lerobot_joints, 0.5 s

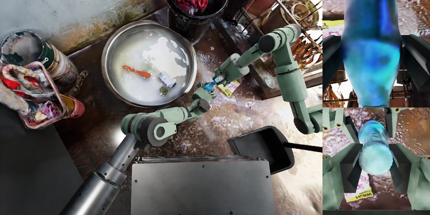R joints 159 -89 -104 -41 25 103 -98, 585 -164 201, 1 1 -100, 83 55 1, 26. L joints 9 111 -151 42 -31 -26 -94, 578 -160 100, 59 -55 -58, 68 73 0, 55. Camera 312 200 896, 17 -8 -98, 0 -100 8
{"right_j1.pos": 158.9, "right_j2.pos": -88.7, "right_j3.pos": -103.8, "right_j4.pos": -40.7, "right_j5.pos": 24.6, "right_j6.pos": 103.2, "right_j7.pos": -97.9, "right_grip.pos": 35, "left_j1.pos": 8.6, "left_j2.pos": 110.9, "left_j3.pos": -151.3, "left_j4.pos": 41.9, "left_j5.pos": -31.5, "left_j6.pos": -26.1, "left_j7.pos": -93.7, "left_grip.pos": 73}

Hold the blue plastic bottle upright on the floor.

{"right_j1.pos": 155.3, "right_j2.pos": -80.0, "right_j3.pos": -103.5, "right_j4.pos": -47.6, "right_j5.pos": 24.8, "right_j6.pos": 102.6, "right_j7.pos": -101.3, "right_grip.pos": 0, "left_j1.pos": 8.6, "left_j2.pos": 110.9, "left_j3.pos": -151.3, "left_j4.pos": 41.9, "left_j5.pos": -31.5, "left_j6.pos": -26.1, "left_j7.pos": -93.7, "left_grip.pos": 100}
